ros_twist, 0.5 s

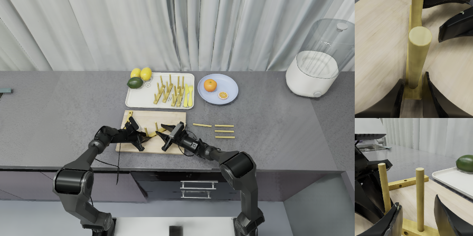R 380 62 76, 53 85 -6, 85 -53 0, 34. L 363 132 34, 37 -60 -71, -85 -52 -1, 18. Camera -137 -38 942, 56 2 -83, 0 -100 -3

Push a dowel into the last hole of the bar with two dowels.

right_twist: {linear: {x: -0.012, y: -0.176, z: -0.020}, angular: {x: -1.11, y: -0.18, z: -0.47}}
right_gripper: {position: 0.023}
left_twist: {linear: {x: 0.000, y: 0.000, z: 0.000}, angular: {x: 0.00, y: 0.00, z: 0.00}}
left_gripper: {position: 0.000}
